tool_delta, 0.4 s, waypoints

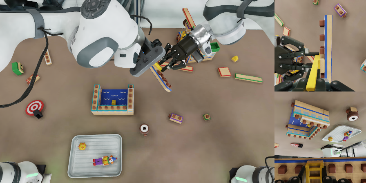R 113 623 442, -76 50 -42, 48 0 -88, 31. L 65 542 414, 44 87 24, -76 50 -42, 10. Camera 904, 0 89 45, 100 -1 0

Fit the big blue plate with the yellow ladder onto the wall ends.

R500500500500500500522 L499500500500500499491
